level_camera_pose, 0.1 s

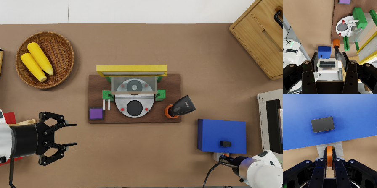R 350 798 -171, -3 100 2, 97 3 -23, 11. L -213 559 -50, 60 80 4, -6 0 100, 53. Camera 870, -1 99 13, 100 1 0
R588699207497600502597503477011 L447640237560580504494500600053

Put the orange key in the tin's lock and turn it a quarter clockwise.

R588699207497600501597503476000 L447640237560580504494500600054
